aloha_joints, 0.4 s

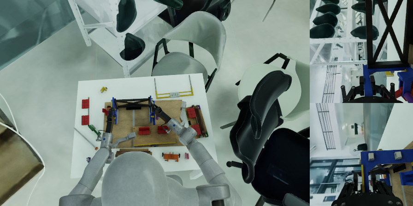R joints 6 23 -29 -80 110 20 16, 506 -46 120, 73 68 0, 0 0 -100, 26. L joints 5 27 32 -93 63 19 17, 496 166 119, 99 -16 0, 0 0 -100, 13. Camera 18 -35 1278, 40 -2 -92, -7 -100 -1
[0.091, 0.476, 0.559, -1.618, 1.105, 0.334, 0.303, 0.18, 0.107, 0.410, -0.508, -1.389, 1.914, 0.350, 0.286, 0.37]

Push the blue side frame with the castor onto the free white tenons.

[0.097, 0.481, 0.556, -1.627, 1.104, 0.334, 0.300, 0.42, 0.039, 0.470, -0.485, -1.454, 1.927, 0.352, 0.304, 0.43]
